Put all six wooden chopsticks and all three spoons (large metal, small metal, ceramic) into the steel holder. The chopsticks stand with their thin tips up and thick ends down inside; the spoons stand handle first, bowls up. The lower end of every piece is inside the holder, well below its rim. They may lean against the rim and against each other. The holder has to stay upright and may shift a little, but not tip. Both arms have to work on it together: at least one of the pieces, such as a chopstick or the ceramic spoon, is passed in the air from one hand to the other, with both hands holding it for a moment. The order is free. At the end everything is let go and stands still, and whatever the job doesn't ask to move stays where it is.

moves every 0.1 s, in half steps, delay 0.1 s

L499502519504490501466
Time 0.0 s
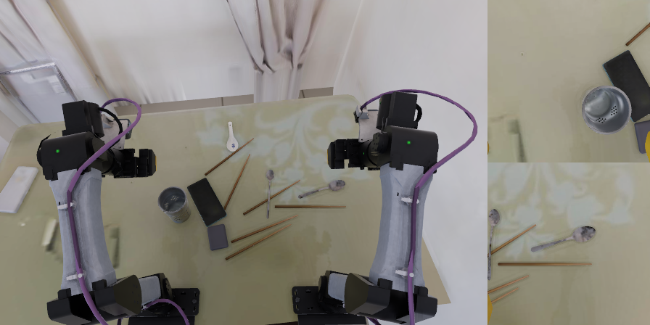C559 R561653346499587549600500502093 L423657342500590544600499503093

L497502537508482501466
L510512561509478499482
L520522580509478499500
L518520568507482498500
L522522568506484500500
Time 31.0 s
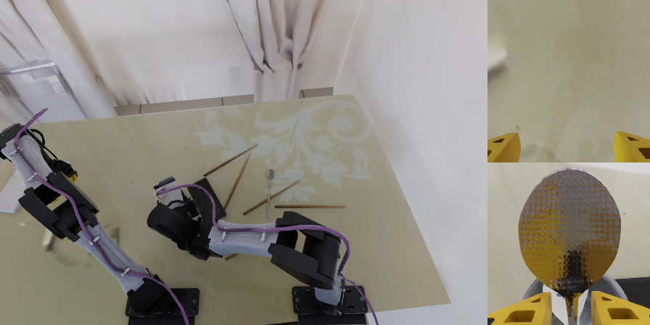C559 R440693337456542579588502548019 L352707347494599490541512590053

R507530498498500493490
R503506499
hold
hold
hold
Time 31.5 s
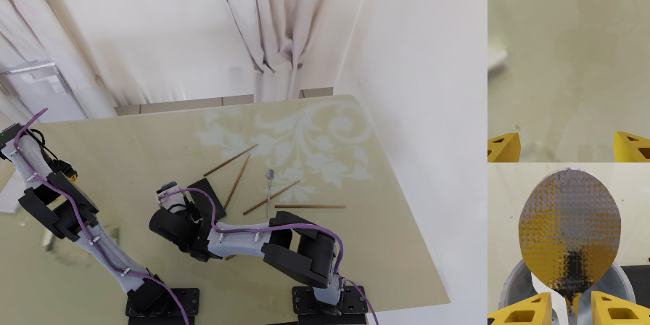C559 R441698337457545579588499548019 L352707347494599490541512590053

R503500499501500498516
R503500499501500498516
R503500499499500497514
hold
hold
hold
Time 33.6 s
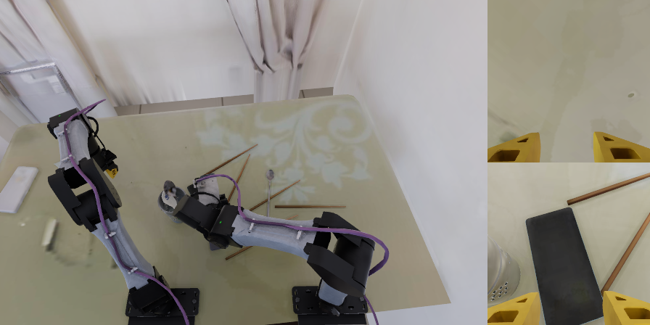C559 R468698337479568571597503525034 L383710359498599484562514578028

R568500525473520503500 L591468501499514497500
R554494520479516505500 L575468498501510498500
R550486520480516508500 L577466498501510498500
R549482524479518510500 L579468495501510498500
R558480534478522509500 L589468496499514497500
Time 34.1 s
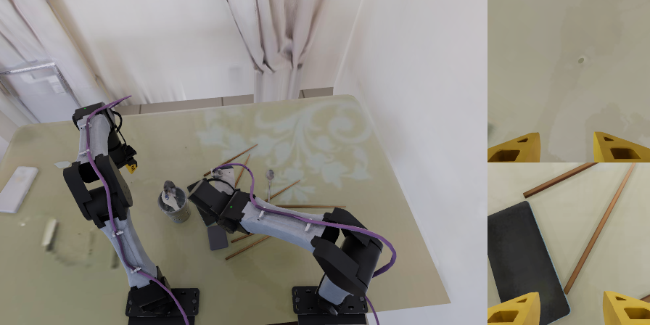C559 R480701342489576564599504513034 L397710363498598483569514571028

R541476528484518509500 L573468493501512498500
R539476527483516511500 L577468492501512498500
R543480528481518510500 L579470488501512498500
R555482537479522510500 L588470492501514498500
R542480530482518508500 L572470490501510498500
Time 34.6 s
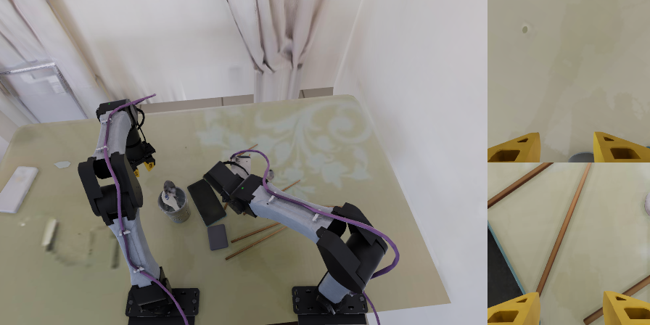C559 R490701350496582557600506499034 L412711366497598482577514563028

R540490525480518508500 L574470491501510496500
R544498525476518506500 L574472489501510496500
R558504534475524506500 L584472490501514498500
R546506525477518504500 L571472488501512498500
R546506521477518504500 L575474487501512498500
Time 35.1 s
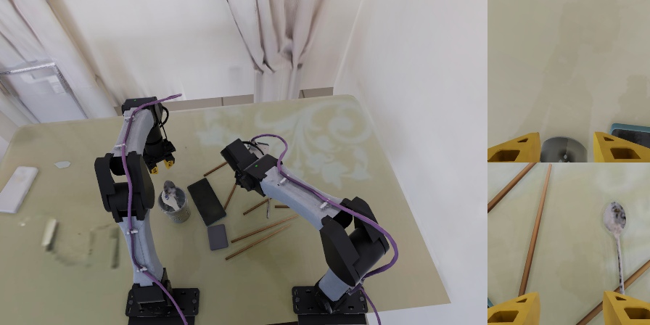C559 R501699358502586550598507484034 L427711368497598483584512554028

R547506522475520504500 L574474489501512496500
R559504532475524506500 L583476490501514496500
R549504524479520505500 L565476490501510498500
R548506520476520506500 L570478489503512499500
R551506519475522506500 L571480492503512499500
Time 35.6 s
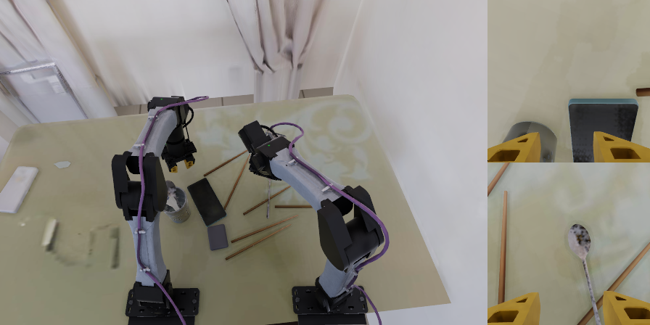C559 R512700365507591542595506470034 L442710369496599484589511544028

R562508529472526507500 L582482492503514497500
R551506519476522506500 L567484492503510497500
R551508512476520506500 L569488491501512496500
R551508512474522507500 L571494492501512498500
R560510522474526507500 L583496494503514499500
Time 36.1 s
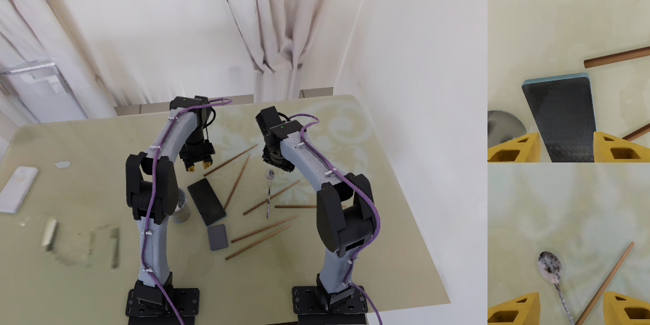C559 R523702372511594531590503457034 L456709369496599486593509534028

R554508516476522506500 L567500491501512498500
R554510509476522506500 L569502487499512497500
R553510511476522508500 L569502491501512498500
R562510523477526511500 L581502494503514499500
R553510511479522510500 L564502489501512498500
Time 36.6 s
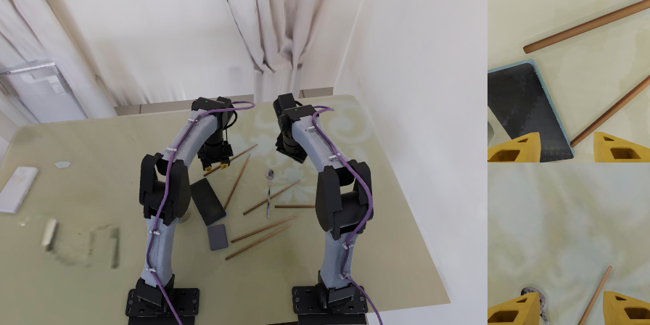C559 R534703379514597521583501444034 L471709368496599489597507524028

R554512509479522510500 L568504484501514498500
R552512515479522510500 L567502486503514499500
R560512528481526510500 L581504489503516499500
R551514517484522509500 L565504492503512499500
R556516510484522509500 L565504485503514499500
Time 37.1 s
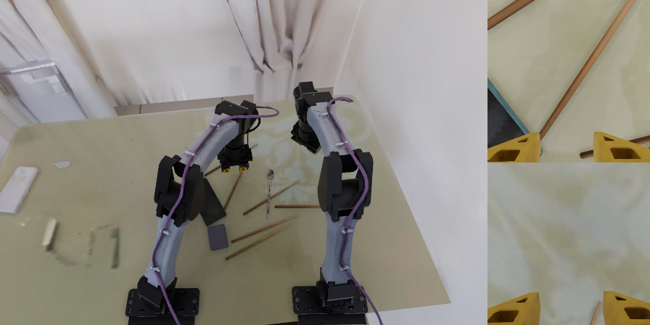C559 R547705388514598515574499433034 L486711367496600492599505512028

R555516512486522510500 L564504483503514499500
R561516525488524510500 L574504484505514498500
R554520516486522510500 L564504487503512497500
R547520505486520510500 L559506485503512499500
R536518496485516512500 L548504490503510499500
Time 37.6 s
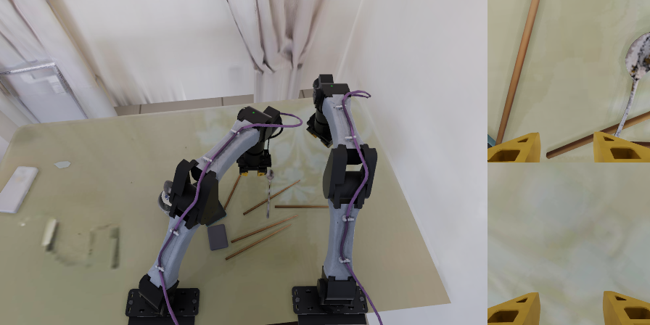C559 R560707396515598512565499424034 L500712364497600495600503501028

R529516496488514510500 L542504490503508499500
R529516496490514511500 L538502488503506499500
R524516492490512511500 L532502488502506501500
R515514488490510511500 L522500493
R510512489490508509500 L515500493
